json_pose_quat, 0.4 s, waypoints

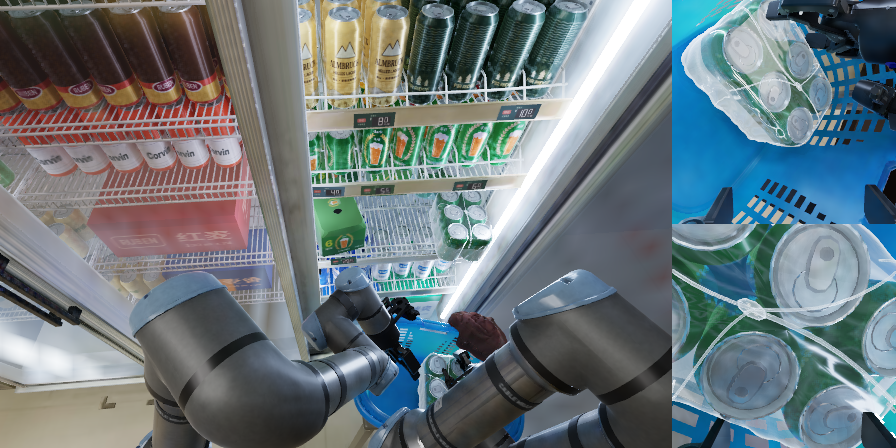R 328 -381 -195, 27 -7 -96, 87 44 21, 87. L 314 -182 -68, -46 -48 -75, -59 -46 66, 87. Camera 73 2 890, 60 0 -80, -1 -100 0
{"right": {"position": [0.328, -0.381, -0.195], "rotation": [0.131, 0.527, 0.838, 0.043], "gripper": 0.087}, "left": {"position": [0.314, -0.182, -0.068], "rotation": [0.337, 0.846, -0.397, -0.117], "gripper": 0.087}}

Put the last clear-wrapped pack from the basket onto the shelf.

{"right": {"position": [0.330, -0.357, -0.193], "rotation": [0.122, 0.491, 0.858, 0.088]}, "left": {"position": [0.309, -0.182, -0.088], "rotation": [0.341, 0.843, -0.398, -0.118], "gripper": 0.088}}
